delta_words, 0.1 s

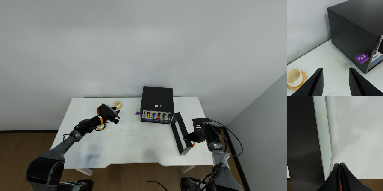R 308 766 293, -2 98 20, 100 0 8, 0. L -174 711 465, 56 39 73, 78 5 -63, 29. Camera 945, 1 77 64, 100 -1 0

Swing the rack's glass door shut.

R left 33 down 1 near 5 tipaway 2 L right 0 tipaway 0 open 1
